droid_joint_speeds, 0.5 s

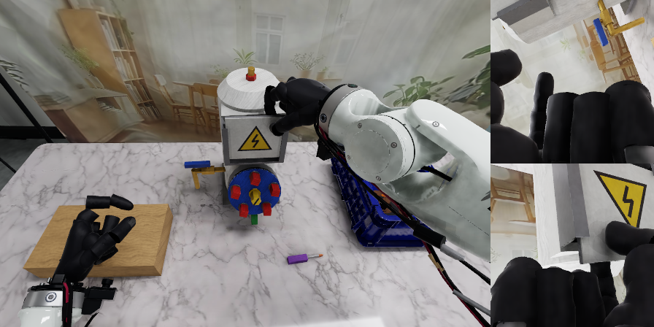R joints -44 -46 40 -105 -27 22 19, 554 -56 327, 9 71 -70, -99 3 -10, 5, tips -6 -151 189, 1 -153 180, -30 -138 95, -13 -136 83, 2 -128 80. L joints 106 -35 -56 -111 -12 -16 52, 405 202 232, 45 -86 24, 89 42 -19, 24, tips -32 151 185, -21 172 180, -29 139 86, -18 136 76, 1 130 70. Camera 166 -11 624, 68 0 -73, 0 -100 0

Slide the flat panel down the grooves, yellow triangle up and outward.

[0.00, 0.00, 0.00, 0.00, 0.00, 0.00, 0.00, 0.86, -0.003, 0.004, 0.002, -0.002, -0.005, 0.004, 0.000, 0.000, 0.000, 0.000, 0.000, 0.000, 0.000, 0.000, 0.000, 0.00, 0.00, 0.00, 0.00, 0.00, 0.00, 0.00, 0.71, 0.000, 0.000, 0.000, 0.000, 0.000, 0.000, 0.000, 0.000, 0.000, 0.000, 0.000, 0.000, 0.000, 0.000, 0.000]
